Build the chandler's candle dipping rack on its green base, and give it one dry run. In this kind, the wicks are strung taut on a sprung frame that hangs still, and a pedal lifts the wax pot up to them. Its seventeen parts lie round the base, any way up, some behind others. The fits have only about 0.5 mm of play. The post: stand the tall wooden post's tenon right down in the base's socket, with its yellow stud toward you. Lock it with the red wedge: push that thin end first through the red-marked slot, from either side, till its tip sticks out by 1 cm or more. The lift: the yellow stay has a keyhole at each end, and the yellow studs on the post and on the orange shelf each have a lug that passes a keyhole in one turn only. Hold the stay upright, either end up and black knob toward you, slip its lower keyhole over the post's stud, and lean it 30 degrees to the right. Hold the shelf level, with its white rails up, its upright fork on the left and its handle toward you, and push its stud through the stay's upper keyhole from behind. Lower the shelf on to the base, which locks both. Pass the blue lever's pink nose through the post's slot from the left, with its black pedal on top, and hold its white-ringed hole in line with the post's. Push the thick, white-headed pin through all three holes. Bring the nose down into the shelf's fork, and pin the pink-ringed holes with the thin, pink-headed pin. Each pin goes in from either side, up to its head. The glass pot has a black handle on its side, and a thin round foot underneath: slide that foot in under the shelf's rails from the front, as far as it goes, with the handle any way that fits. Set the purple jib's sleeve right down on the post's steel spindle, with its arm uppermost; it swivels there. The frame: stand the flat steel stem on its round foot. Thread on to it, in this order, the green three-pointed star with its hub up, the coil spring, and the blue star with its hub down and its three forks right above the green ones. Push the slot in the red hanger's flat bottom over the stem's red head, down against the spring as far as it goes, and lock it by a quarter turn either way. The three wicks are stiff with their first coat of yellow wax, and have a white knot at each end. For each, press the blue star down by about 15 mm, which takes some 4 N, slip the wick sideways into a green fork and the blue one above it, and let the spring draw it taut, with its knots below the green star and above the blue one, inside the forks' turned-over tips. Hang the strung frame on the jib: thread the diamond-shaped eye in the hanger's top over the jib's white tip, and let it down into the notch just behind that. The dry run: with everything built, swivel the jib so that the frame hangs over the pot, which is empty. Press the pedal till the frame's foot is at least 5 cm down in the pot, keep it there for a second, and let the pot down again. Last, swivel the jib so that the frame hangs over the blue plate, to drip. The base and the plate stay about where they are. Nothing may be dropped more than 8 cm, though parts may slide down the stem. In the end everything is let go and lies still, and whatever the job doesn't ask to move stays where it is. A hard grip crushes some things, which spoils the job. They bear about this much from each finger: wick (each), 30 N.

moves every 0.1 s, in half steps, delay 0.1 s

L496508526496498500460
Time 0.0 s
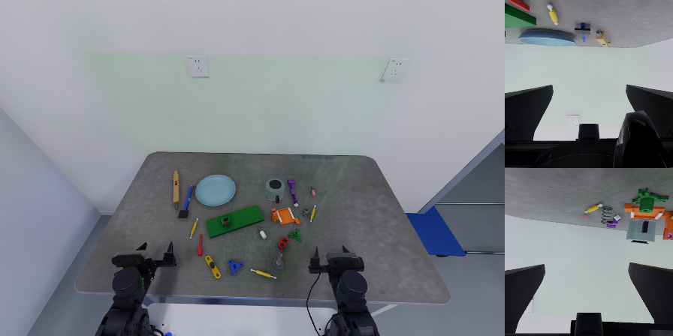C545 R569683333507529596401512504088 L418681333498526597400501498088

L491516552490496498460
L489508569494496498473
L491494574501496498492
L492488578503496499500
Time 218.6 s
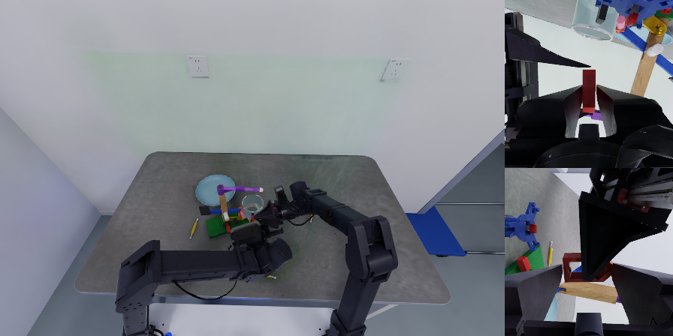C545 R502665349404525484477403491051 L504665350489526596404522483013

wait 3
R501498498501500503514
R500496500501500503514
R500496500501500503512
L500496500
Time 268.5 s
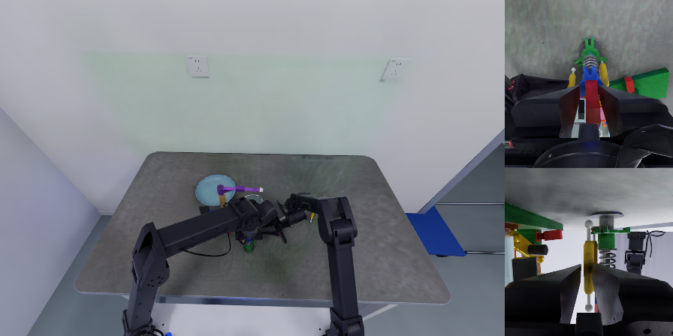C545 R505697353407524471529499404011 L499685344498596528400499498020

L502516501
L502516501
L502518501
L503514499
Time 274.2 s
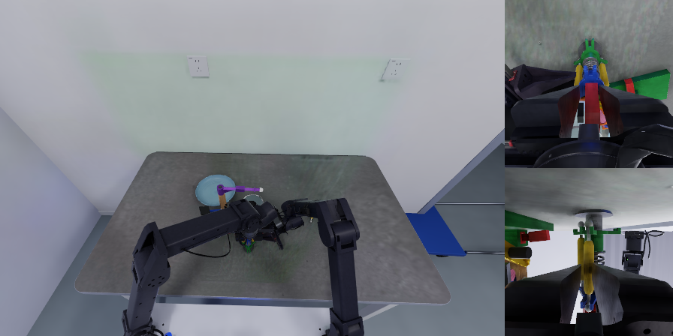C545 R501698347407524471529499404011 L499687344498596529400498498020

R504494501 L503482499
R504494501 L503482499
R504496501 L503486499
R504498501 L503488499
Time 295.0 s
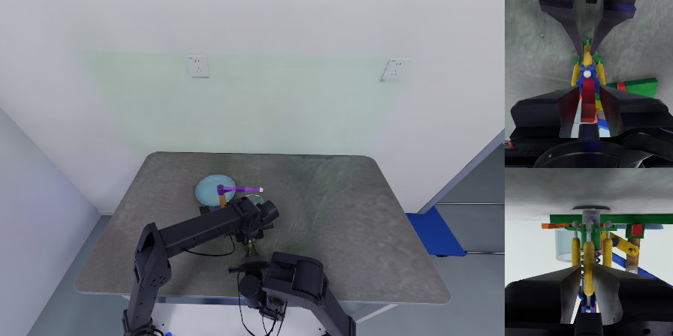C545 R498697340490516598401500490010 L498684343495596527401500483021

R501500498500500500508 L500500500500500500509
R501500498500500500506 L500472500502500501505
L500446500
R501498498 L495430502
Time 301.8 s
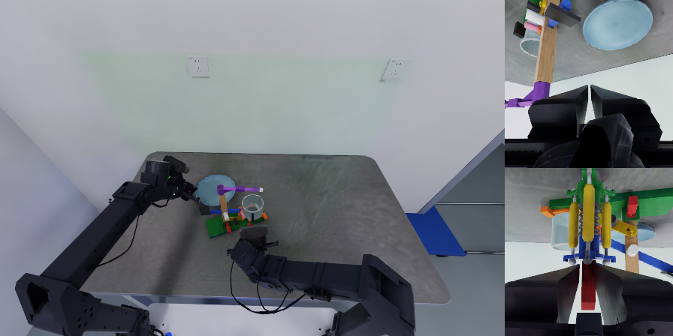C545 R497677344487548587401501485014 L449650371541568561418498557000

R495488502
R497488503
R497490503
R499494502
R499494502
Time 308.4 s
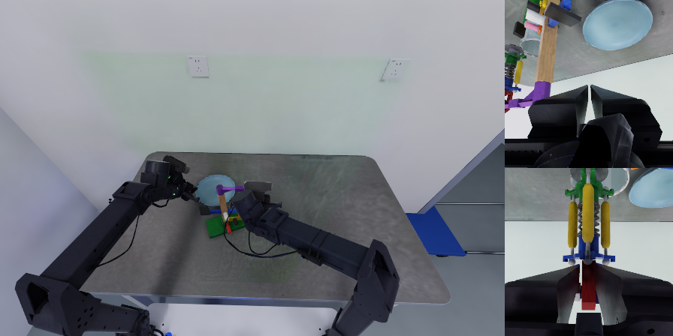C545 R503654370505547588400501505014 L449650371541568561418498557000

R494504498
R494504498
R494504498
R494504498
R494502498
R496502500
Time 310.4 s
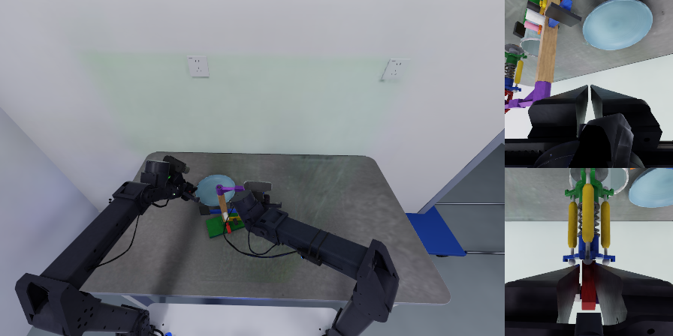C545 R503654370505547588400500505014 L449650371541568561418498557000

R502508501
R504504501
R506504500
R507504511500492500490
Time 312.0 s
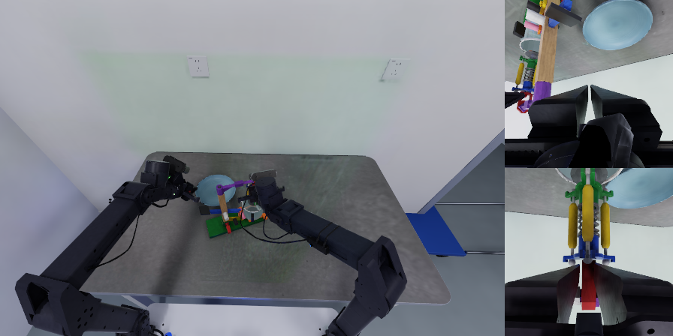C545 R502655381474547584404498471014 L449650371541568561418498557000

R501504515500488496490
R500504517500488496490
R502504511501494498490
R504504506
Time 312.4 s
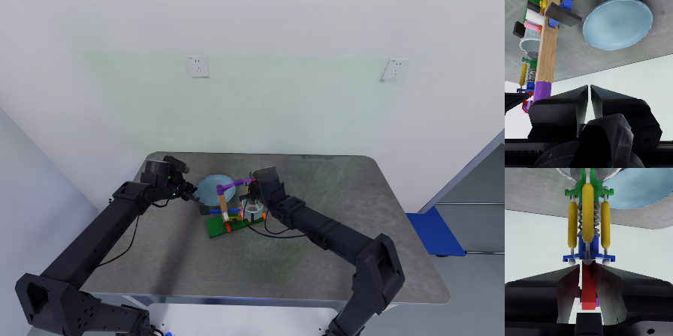C545 R501655383468547582407498464014 L449650371541568561418498557000

R506504502
R506504502
R507504503
R507504503
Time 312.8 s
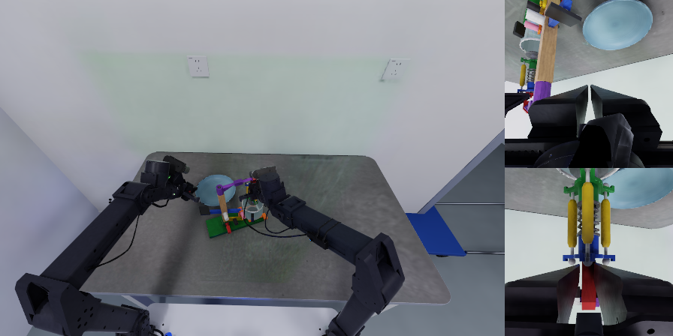C545 R501655383467547582407498463014 L449650371541568561418498557000

R506504502
R506502502
R506502502
R504502501
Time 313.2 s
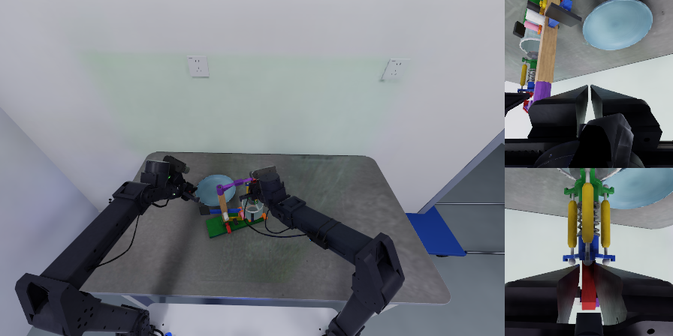C545 R501655384467547582407499463014 L449650371541568561418498557000

R504502501
hold
hold
hold
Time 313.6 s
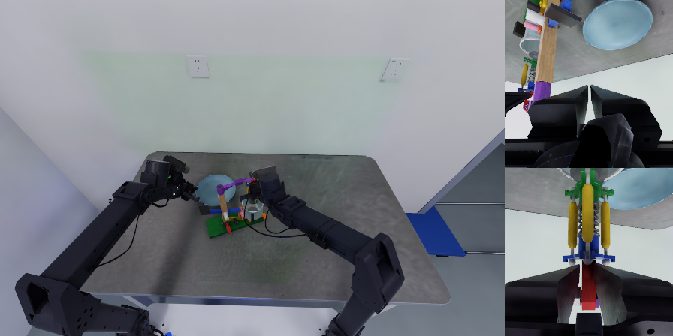C545 R501656384468547582407499464014 L449650371541568561418498557000

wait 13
R500498500500500500514
R498496499499500502510
R498496499499500502508 L505520493
L512542485
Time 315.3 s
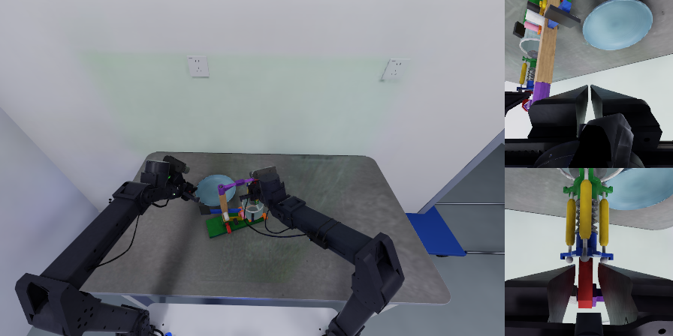C545 R501656384468547582407499464023 L449650371541568561418498557000

R502496494 L515554482
R504494491 L516550485
R503496493 L509526493
R506498485 L508522495
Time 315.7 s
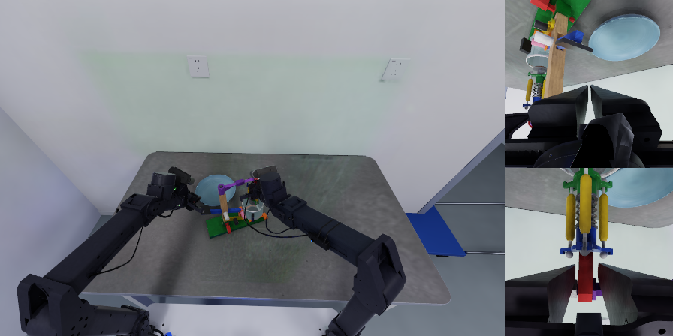C545 R501654383467546583407499464023 L452660367541569560418499557000

R508498479 L508524495
R509492478 L510530491
R508498486 L506516496
R507502488 L503510497
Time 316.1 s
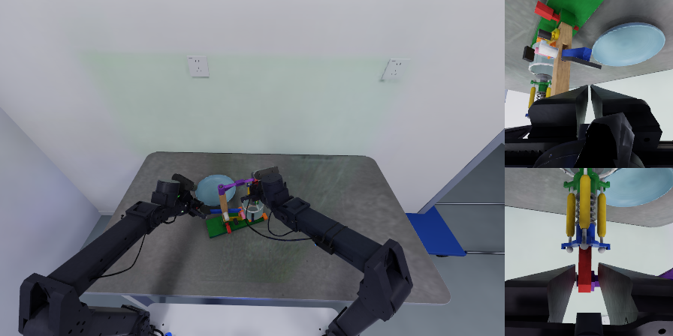C545 R502653381467546582407499463023 L453665365541568560418498557000

R507502488 L503512497
R507498488 L504516495
R506500489 L505512498
R506502489 L505510498
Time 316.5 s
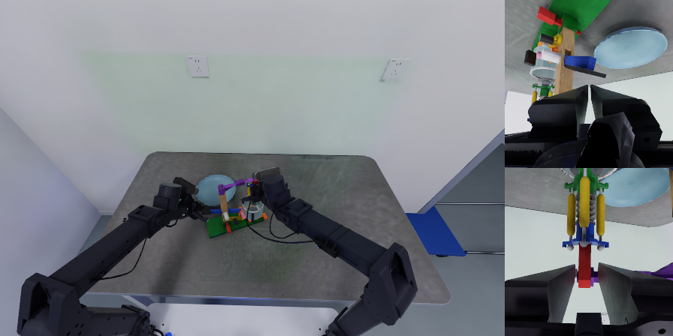C545 R503651378467546582407499463023 L454668364541568561418498557000

R506502489 L503512497
R506500489 L503512497
R505502493 L502506501
R504506495
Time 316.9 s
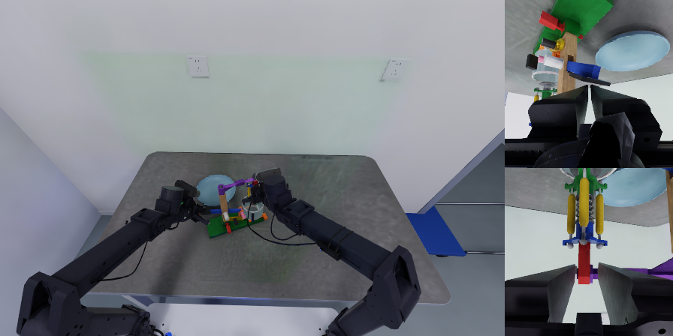C545 R503651377466546582407499463023 L455671363541568561418498557000

R503506497
R503506497
R504504500
R504504500
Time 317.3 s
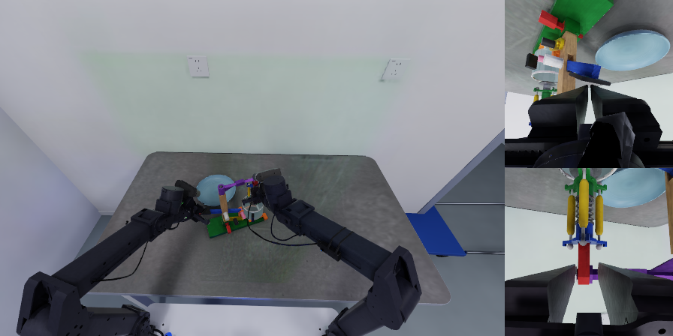C545 R503651377467546582407499463023 L455670363541568561418498557000

R503504499
hold
hold
hold
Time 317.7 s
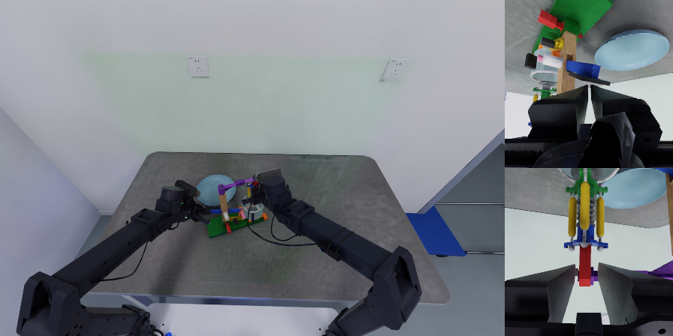C545 R504651377467547582407499464023 L455670363541568561418498557000

hold
L494510498
L489520496
L485530494
L483530494
L484534492
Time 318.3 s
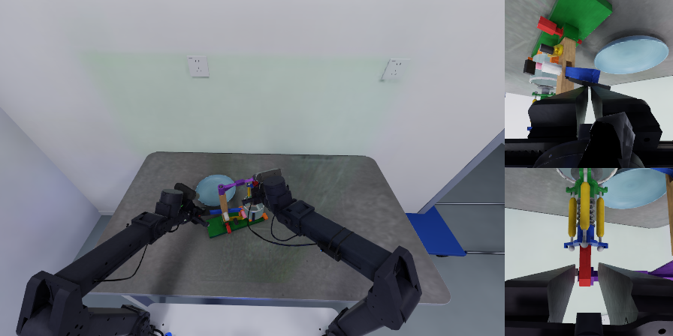C545 R504651377467547582407499464023 L454674363541567562418498557000

L483540489
L483548489495500502500
L485552490493500502500
L486554491492500503500
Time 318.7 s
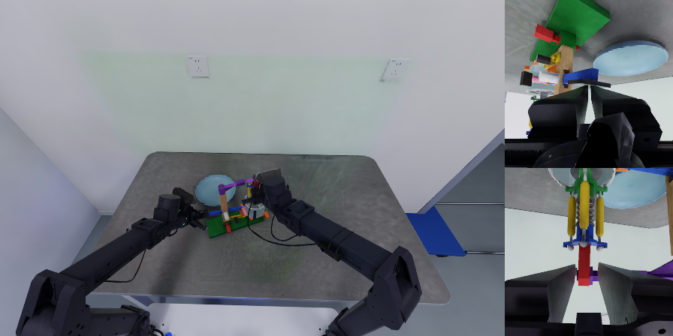C545 R504651377467547582407499464023 L453678362543565563418498557000

L491552490494500504500
L495550492495500502500
L497546492
L497538492495500502500
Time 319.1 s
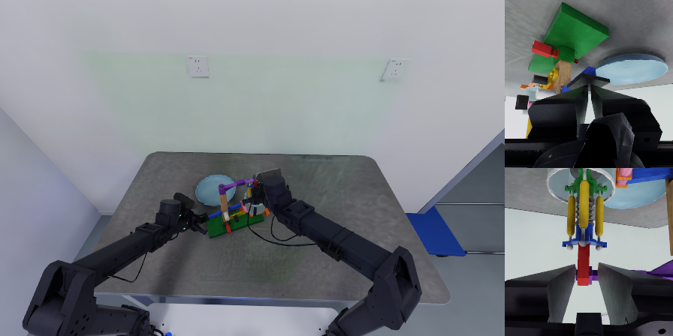C545 R504651377467547582407499464023 L451686362542566562418499557000

L498532493
L498530493495500502500
L496530494495498502500
L498530493494498504500
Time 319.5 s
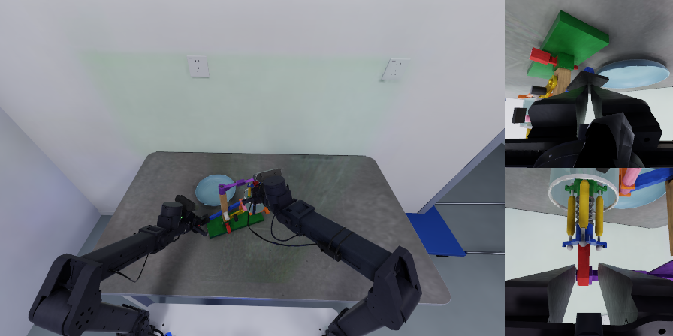C545 R504651377467547582407499464023 L452689363543565563418499557000

L498532493494498504500
L498530493494500504500
L497524492495500502500
L497518492495500502500
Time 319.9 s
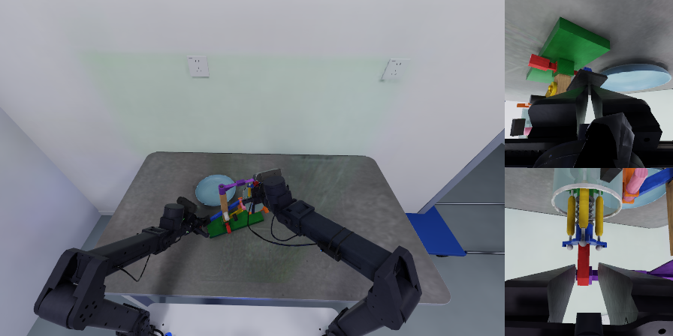C545 R504651377467547582407499464023 L452692363542566563418498557000

L495514492495500502500
L495514492493500502500
L495514492493500502500
L497514490493500502500
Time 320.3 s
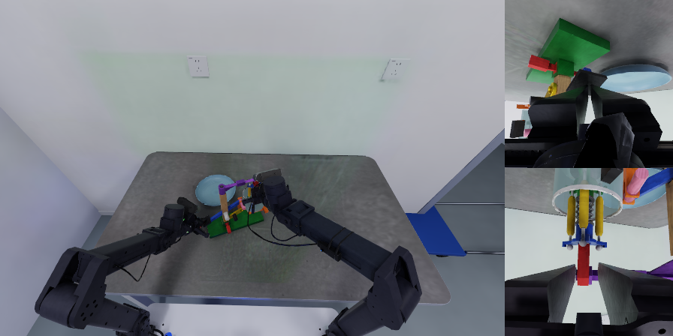C545 R504651377467547582407499464023 L452693363542566563418498557000

L497512490
L498510493
L500506496
L499504497
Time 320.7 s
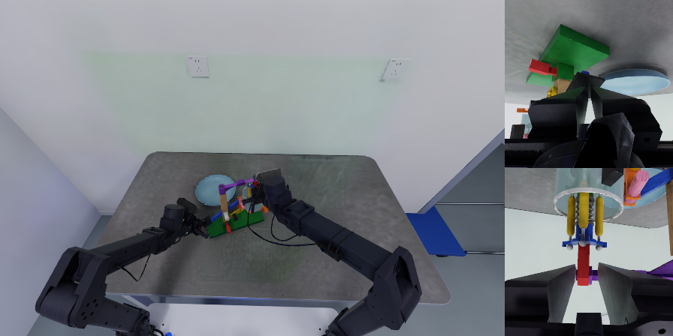C545 R504651377467547582407499464023 L452694362541567561418499557000

hold
hold
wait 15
L498484499
L493468497
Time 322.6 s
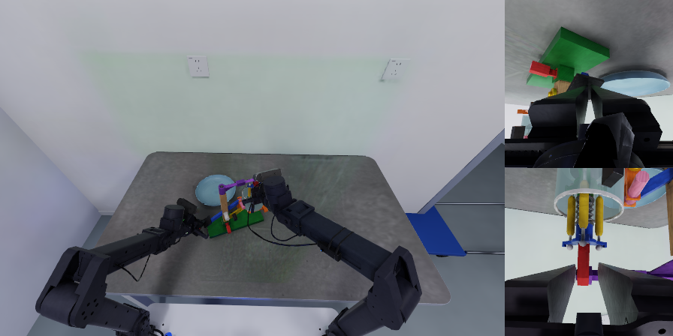C545 R504651377467547582407499464023 L451694362541568561418499557000

L493454497
L497446503
L500448506
L502448505
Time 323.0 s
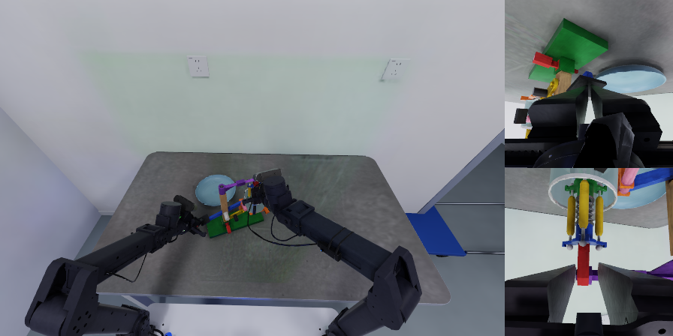C545 R504651377467547582407499464023 L450688361541569560417500556000

R475492488511492504500 L506448507
R449486476524486509500 L510450508
R430476469532482512478 L512452507
R430468471535480515478 L512456507
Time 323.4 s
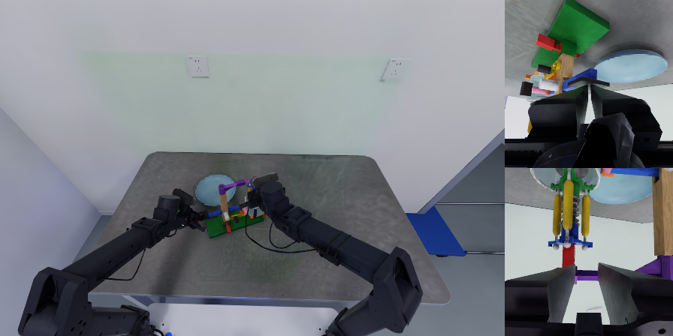C545 R498652373462540583409498459017 L452679362542568560418500558000

R449472500525488512489 L510462508
R466480528515494506500 L508470507
R483490528506498500500 L504478506
R495490513 L503478508
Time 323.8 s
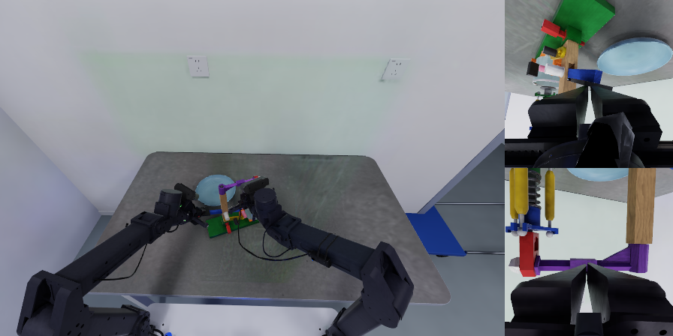C545 R489649373454527585412499452000 L455674362543568559419500558000

R497492503 L489460489504496501500
R497492503 L475444471506496502500
R497492503 L473444470506496500500
R497494503 L477456470506498500500
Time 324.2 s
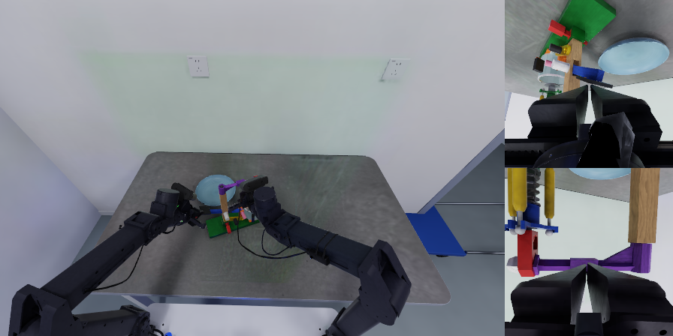C545 R489648374454527585412499452000 L453669358542569559418500558000

R499496502 L485466466
L487468465
L492476482
L492478486504498500530
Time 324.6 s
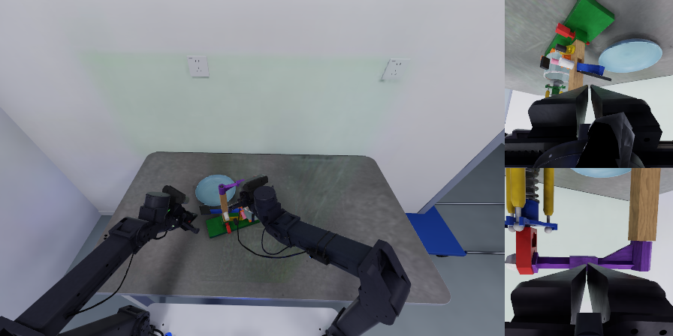C545 R489648374454526585412500452000 L450664351542569559418501557000

L494478487506498500530
L492476486506498500522
L493480491506498500505
L492480493506498500500
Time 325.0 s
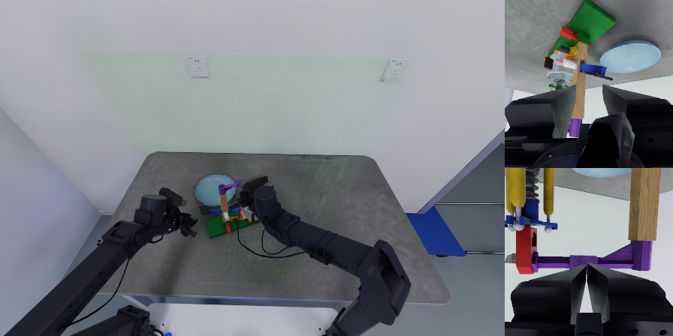C545 R489648374453526585412500452000 L449663348542569559418501557028

L492480493506498500500
L492480493506498500500
L494480493506498500500
L496482499506498500500
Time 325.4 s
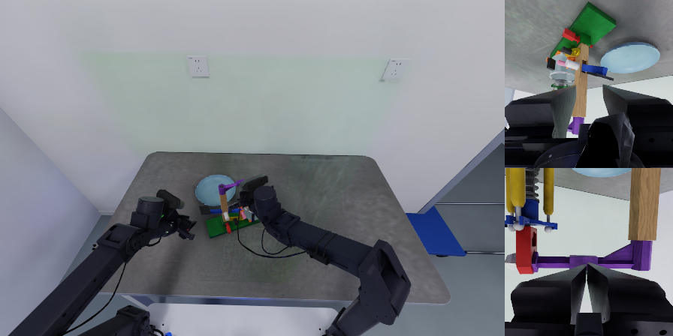C545 R489648374453526585412500452000 L449662345542569559418501557029

L497484503506498500500
L497486507506498500500
L497484507506498500500
L497484507506498500500
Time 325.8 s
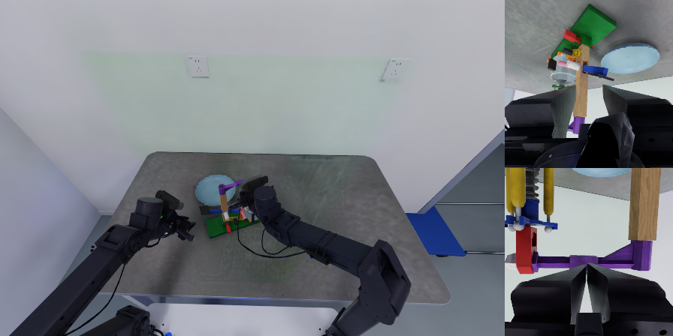C545 R489648374453526585412500452000 L448662344542570558418501557029

L496484509508498501500
L497486507506498500500
L498488506
L499492504
hold
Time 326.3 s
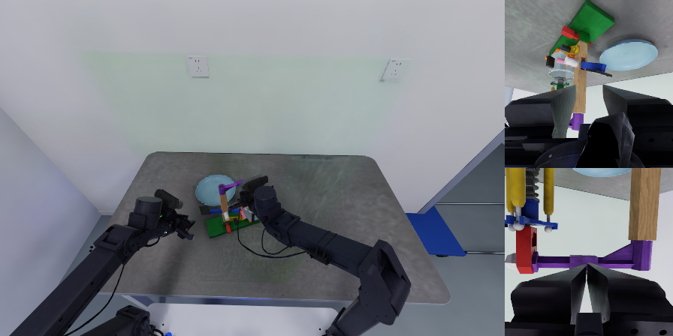C545 R489648374453526585412500452000 L448660344541568560418499557029

hold
hold
R497502507500498500500
R494502515500496500500
R492502521500490500500
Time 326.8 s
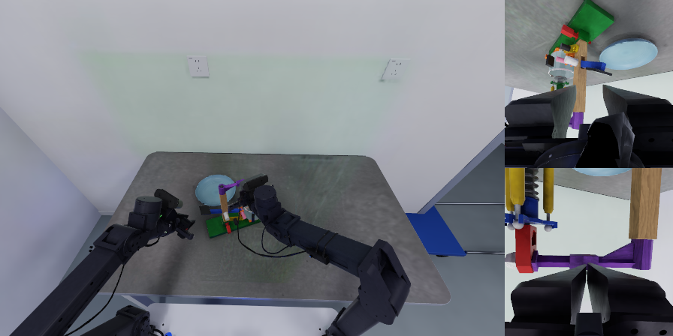C545 R489647375453526584413500451000 L448660345541568561418499557029

R490504522500484500500
R487504523498478499500
R485504522498476499500
R483506521499474497500
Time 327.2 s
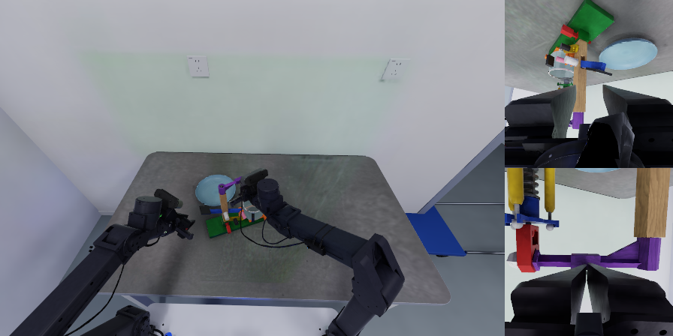C545 R487647379445525579418499443000 L448660345541568561418499557029

R482508519499474497500
R480510518499472497500
R478510517499472497500
R475510516499472497500
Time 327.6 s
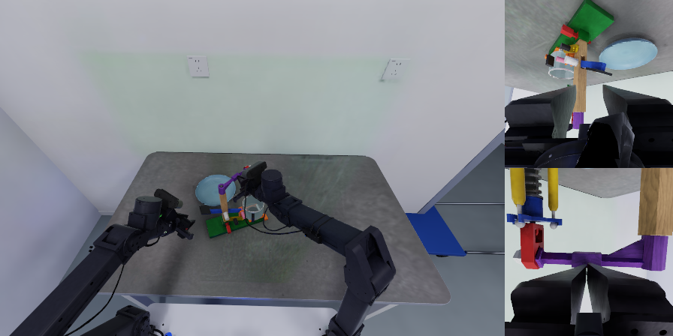C545 R484646384432525569428499431000 L448660345541568561418499557029

R475510514499474497500
R474510512499474497500
R473512509497472497500
R471512508497472497500
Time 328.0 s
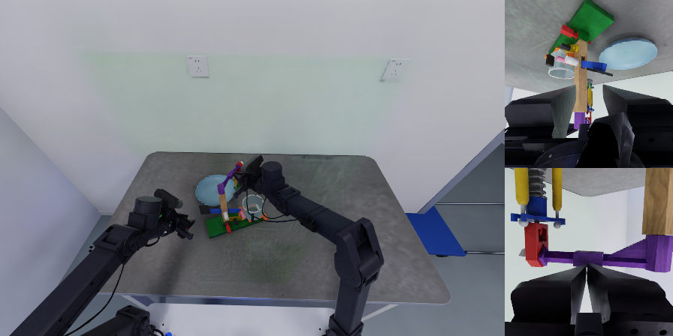C545 R481646387423524559439500421000 L448660345541568561418499557029

R472512506497472497500
R471512504497472497500
R470514501497472497500
R468514499497472497500
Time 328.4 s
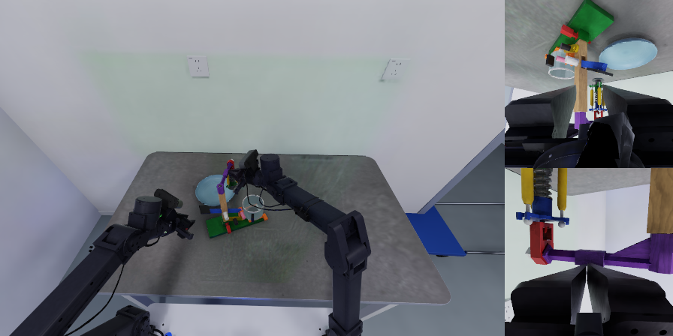C545 R475646389414525544454500411000 L448660345541568561418499557029

R469516497496472499500
R479516494496482499500
R481516493496484499500
R481514493497484497500
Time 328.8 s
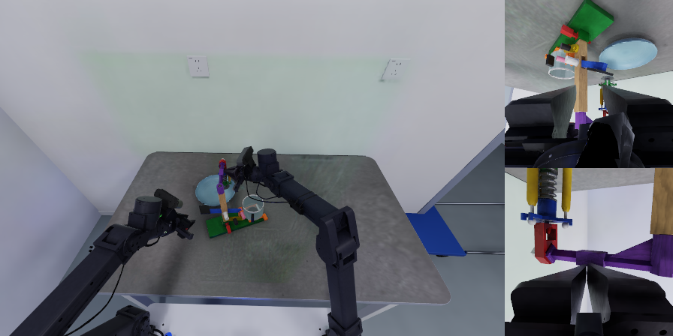C545 R471646390409525533466500406000 L448660345541568561418499557029

R479514492497482497500
R484516492494486498500
R484516492494486498500
R485516490494486498500
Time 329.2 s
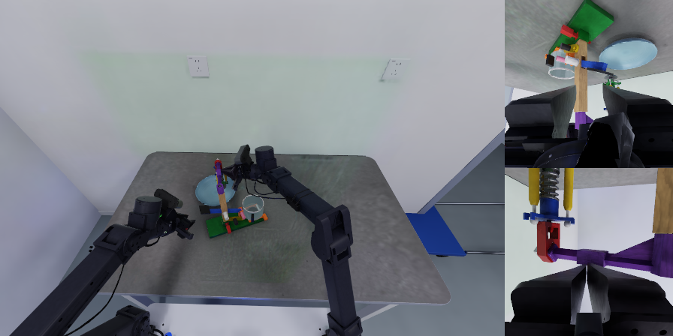C545 R469646390407525526474501404000 L448660345541568561418499557029

R485516490494486498500
R485516490494486498500
R488516491496490499500
R493516491496494499500
